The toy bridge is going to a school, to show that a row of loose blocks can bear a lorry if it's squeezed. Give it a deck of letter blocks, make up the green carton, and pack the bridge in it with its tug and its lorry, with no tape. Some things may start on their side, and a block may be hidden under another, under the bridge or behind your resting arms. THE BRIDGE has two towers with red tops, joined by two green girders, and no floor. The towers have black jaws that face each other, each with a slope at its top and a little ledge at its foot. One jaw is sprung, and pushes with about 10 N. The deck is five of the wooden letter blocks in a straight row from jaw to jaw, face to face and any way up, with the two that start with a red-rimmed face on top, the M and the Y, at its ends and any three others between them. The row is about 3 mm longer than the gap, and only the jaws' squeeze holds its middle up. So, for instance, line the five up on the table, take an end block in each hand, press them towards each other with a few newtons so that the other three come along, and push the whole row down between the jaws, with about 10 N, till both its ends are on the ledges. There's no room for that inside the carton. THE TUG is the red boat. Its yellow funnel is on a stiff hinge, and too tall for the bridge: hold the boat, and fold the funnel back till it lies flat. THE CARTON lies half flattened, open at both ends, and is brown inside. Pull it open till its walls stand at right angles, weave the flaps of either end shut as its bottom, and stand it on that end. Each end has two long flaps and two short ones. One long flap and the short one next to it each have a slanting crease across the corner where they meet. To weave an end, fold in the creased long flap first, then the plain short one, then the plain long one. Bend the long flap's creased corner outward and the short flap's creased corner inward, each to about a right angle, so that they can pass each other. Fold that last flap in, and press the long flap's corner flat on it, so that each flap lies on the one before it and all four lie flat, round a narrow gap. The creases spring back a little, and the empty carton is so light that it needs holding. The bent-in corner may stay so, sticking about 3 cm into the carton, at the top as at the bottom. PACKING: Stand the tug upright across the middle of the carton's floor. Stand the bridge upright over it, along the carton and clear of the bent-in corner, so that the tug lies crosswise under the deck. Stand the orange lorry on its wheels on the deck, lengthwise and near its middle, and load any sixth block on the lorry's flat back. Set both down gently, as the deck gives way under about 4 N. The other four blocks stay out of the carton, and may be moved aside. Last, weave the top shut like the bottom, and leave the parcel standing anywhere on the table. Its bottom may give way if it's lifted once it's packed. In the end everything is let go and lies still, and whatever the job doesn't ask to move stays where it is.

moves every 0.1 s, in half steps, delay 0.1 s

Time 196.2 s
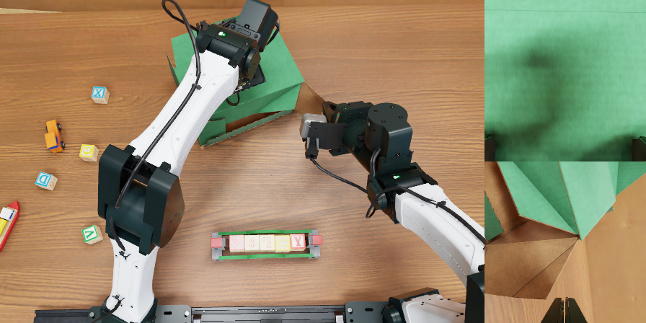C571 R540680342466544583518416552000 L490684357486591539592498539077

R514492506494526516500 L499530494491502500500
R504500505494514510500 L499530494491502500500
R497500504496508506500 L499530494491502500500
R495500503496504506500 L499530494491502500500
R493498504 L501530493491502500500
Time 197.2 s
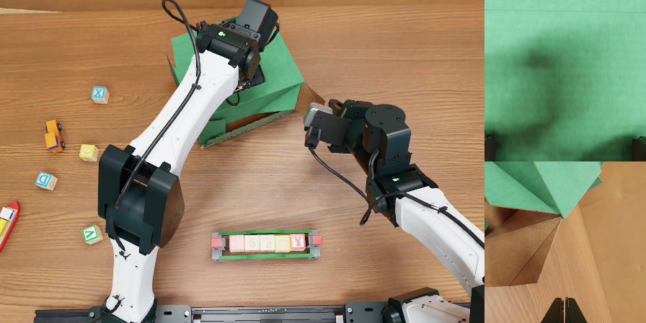C571 R542679343472544585530420551000 L490684357486591539592498539077

L499530494491502500500
R500504500 L501530493491502500500
R500506500 L499530494491502500500
R500506500 L499530494491502500500
R496514515 L499530494491502500500
R492520529 L499530494491502500500
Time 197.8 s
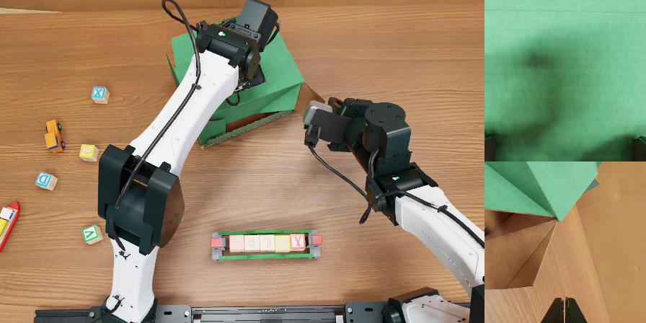C571 R542679344472545585530420552000 L490684357486591539592498539077

R490520534 L499530494491502500500
R492514529 L499530494491502500500
R493508523 L499530494491502500500
R494504521 L499530494491502500500
R495504518 L499530494491502500500
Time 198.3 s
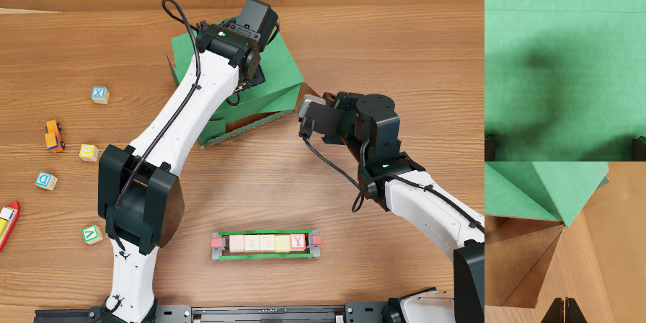C571 R540684349472546585530420553000 L490684357486591539592498539077

R495504518 L499530494491502500500
R494502516 L499530494491502500500
R496504511 L499530494491502500500
R496504506 L499530494491502500500
R497502504 L499530494491502500500
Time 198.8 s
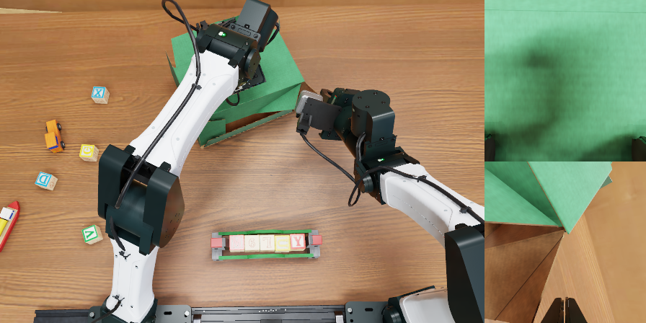C571 R539685352472545585530420552000 L490684357486591539592498539077

L499530494491502500500
L499530494491502500500
L499530494491502500500
L499530494491502500500
L499530494491502500500
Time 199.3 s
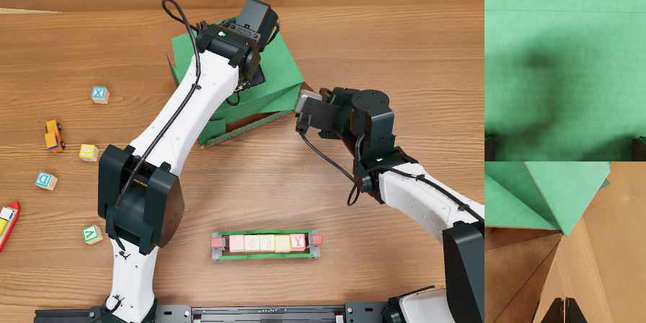C571 R539685352472544585530420552000 L490684357486591539592498539077

L499530494491502500500
L499530494491502500500
L499530494491502500500
R499504498 L499530494491502500500
R499504498 L499530494491502500500
L499530494491502500500
L499530494491502500500
L499530494491502500500
R503532488495500498500 L499530494491502500500
R503560479491500495500 L499530494491502500500
R504564476488500495500 L499530494491502500500
R499558476489500496500 L499530494491502500500
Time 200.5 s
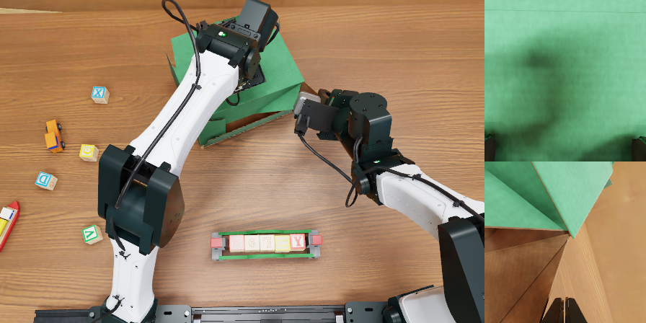C571 R539689352473545585530420552000 L490684357486591539592498538077

R491544478492498497500 L499530494491502500500
R486540476492498497500 L499530494491502500500
R487532477492500497500 L499530494491502500500
R490524480493500499500 L499530494491502500500
R491524482494502501500 L499530494491502500500
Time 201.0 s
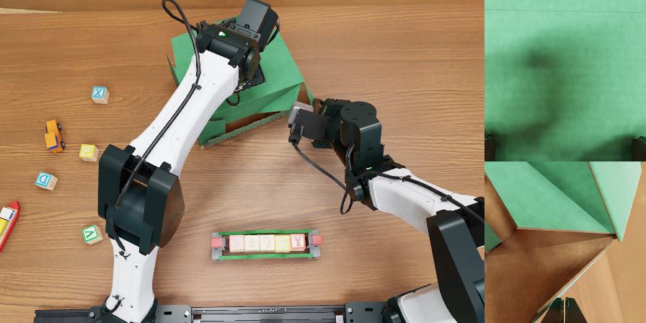C571 R536692350473546584528420553000 L490684357486591539592498538077

R490522485 L499530494491502500500
R489522486 L499530494491502500500
R488512495496500502500 L501530493491502500500
R486502503500500504500 L499530494491502500500
R486496509 L499530494491502500500
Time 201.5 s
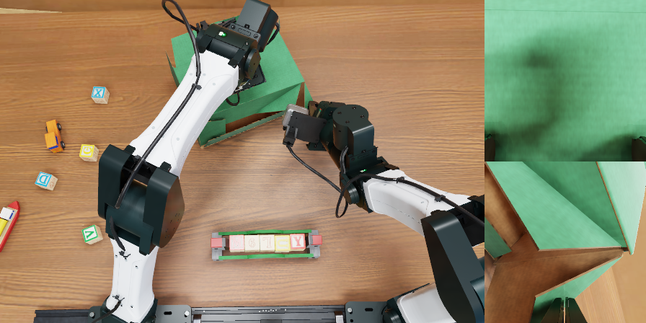C571 R534693349473546585528420553000 L490684357486591539592498538077

R486492511503500505500 L499530494491502500500
R488488512 L499530494491502500500
R490486512 L499530494491502500500
R497482495 L499530494491502500500
R502480481 L499530494491502500500
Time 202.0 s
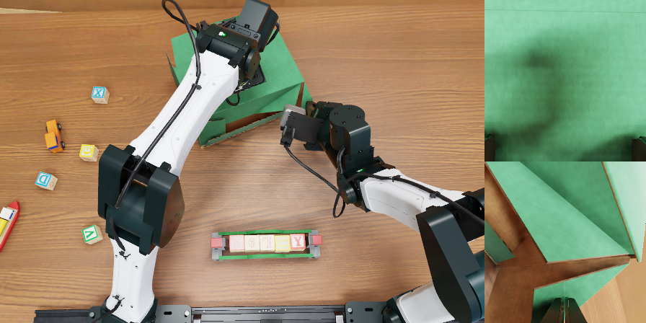C571 R533694349473546585528420553000 L490684357486591539592498538077

R505480478502500504500 L499530494491502500500
R510468462 L499530494491502500500
R515460448 L499530494491502500500
R511466459 L499530494491502500500
R507476477 L499530494491502500500
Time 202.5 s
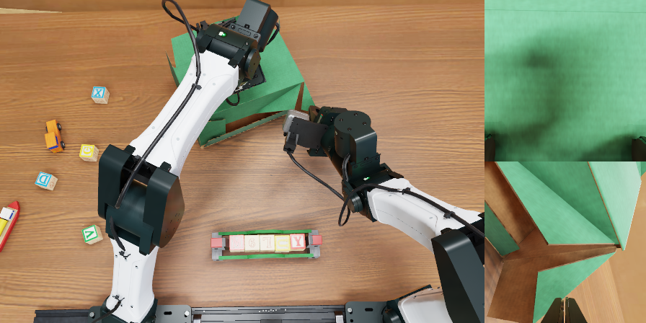C571 R534688344472544585528419552000 L490684357486591539592498538077

R505498487 L499530494491502500500
R505504487 L499530494491502500500
R505504487 L499530494491502500500
R505504488 L499530494491502500500
R505500491 L499530494491502500500
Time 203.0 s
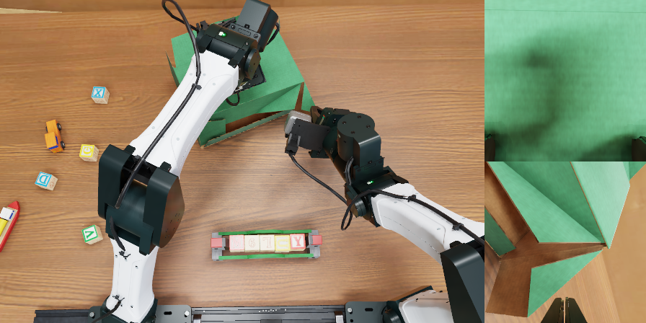C571 R534688343472545585529420552000 L490684357486591539592498538077

R502496495 L499530494491502500500
R501496497 L499530494491502500500
L499530494491502500500
L499530494491502500500
L499530494491502500500
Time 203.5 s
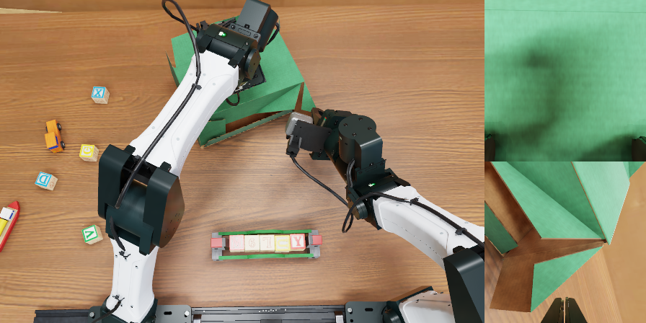C571 R535688342472545585530420552000 L490684357486591539592498538077

L499530494491502500500
R520524504495490504500 L499530494491502500500
R537548508489482510500 L499530494491502500500
R543562510486474511500 L499530494491502500500
R539558521487462515500 L499530494491502500500
R535540530494450521500 L499530494491502500500
R535536527495444522500 L499530494491502500500
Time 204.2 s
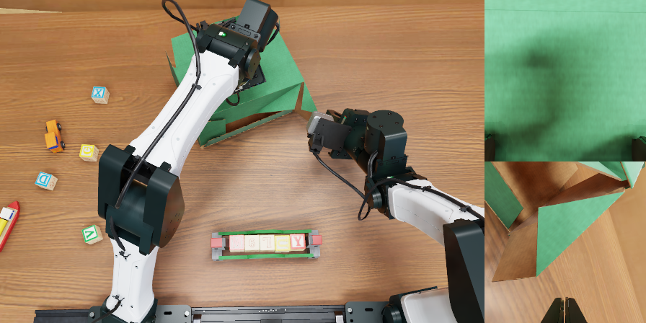C571 R545696345464549580532427560000 L490684357486591539592498538077

R530530525499440525500 L499530494491502500500
R509514514502448519500 L499530494491502500500
R484502508508460512500 L499530494491502500500
R468488511512472507500 L499530494491502500500
R462498527511482504500 L499530494491502500500
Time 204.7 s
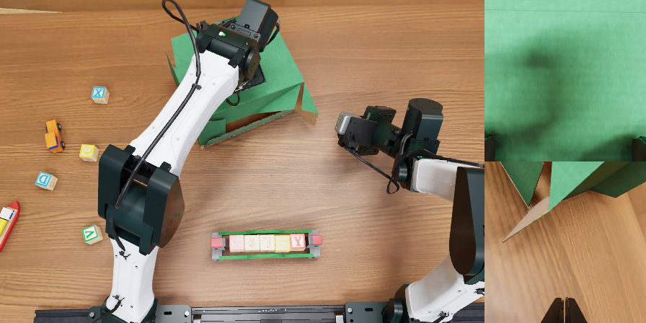C571 R552703347442547566526434570000 L490684357486591539592498538077

R457510539508486503500 L499530494491502500500
R449522551505490502500 L499530494491502500500
R450528558504494503500 L499530494491502500500
R453518523 L499530494491502500500
R456506483 L499530494491502500500
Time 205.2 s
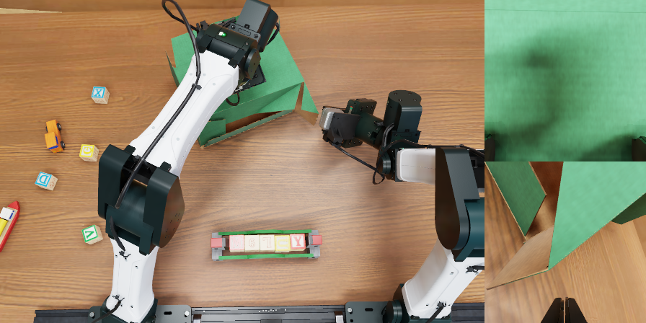C571 R543707353437544564522431569000 L490684357486591539592498538077

R452500465 L499530494491502500500
R449502458 L499530494491502500500
R444502481499502503500 L499530494491502500500
R443514497496504502500 L499530494491502500500
R444506518499504503500 L499530494491502500500
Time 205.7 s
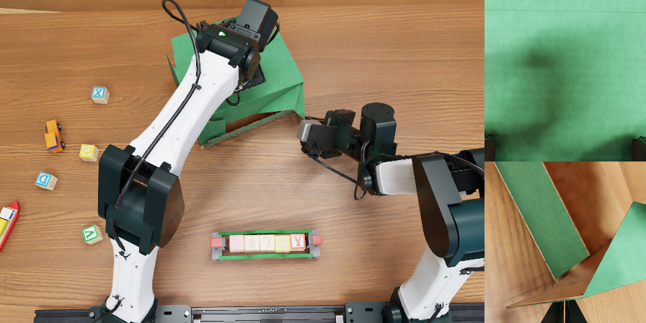C571 R530708347437544564522431569000 L490684357486591539592498538077

R444502532502502504500 L499530494491502500500
R448500548 L499530494491502500500
R450500558502502504500 L499530494491502500500
R466500550 L499530494491502500500
R477500536 L501530493491502500500
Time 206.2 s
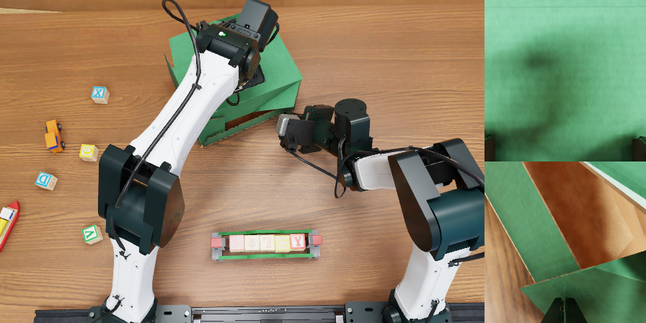C571 R521709352437545564523432570000 L490684357485591539592499539077

R487500524 L501528493491502500500
R491502522 L501528493491502500500
R499490494 L501528493491502500500
R508480467 L501530493491502500500
R517470438 L501528493491502500500
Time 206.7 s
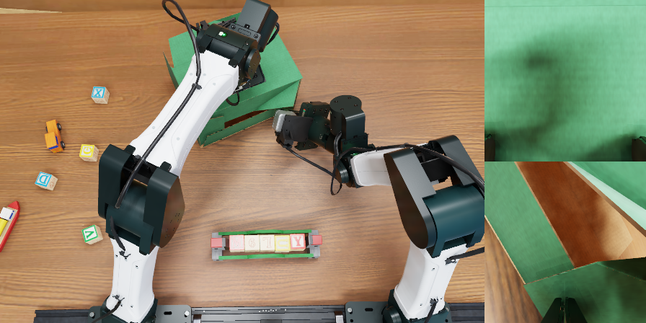C571 R521709351438545564523433571000 L490684357485591539592499539077

R514468451 L501530493491502500500
R508452463 L501528493491502500500
R508448463503498501500 L501530493491502500500
R512436452 L501528493491502500500
R510428453 L501528493491502500500
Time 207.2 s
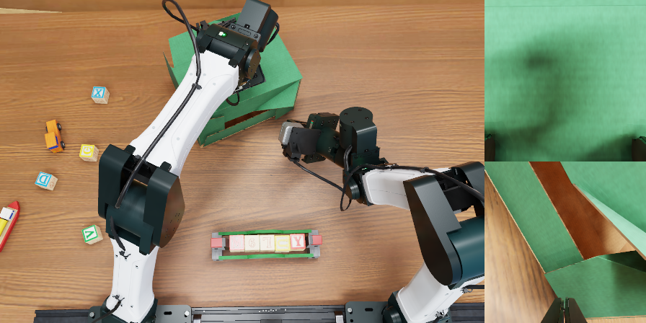C571 R524700341438546564523433571000 L490684357485591539592499539077

R511416477505500502500 L501528493491502500500
R511408499507500501500 L501528493491502500500
R511412508505498502500 L501528493491502500500
R507406514508498503500 L501528493491502500500
R503428512510498502500 L501528493491502500500
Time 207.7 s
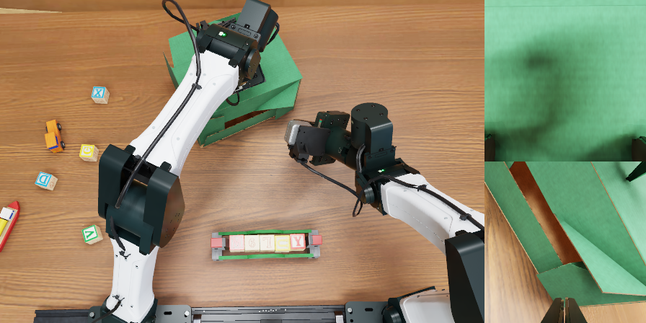C571 R525687337438548562523435573000 L490684357485591539592499539077

R503450512511496504500 L501528493491502500500
R503470512508496503500 L501530493491502500500
R504476509507498501500 L501528493491502500500
R503476510507498501500 L501528493491502500500
R503474510507498501500 L501528493491502500500
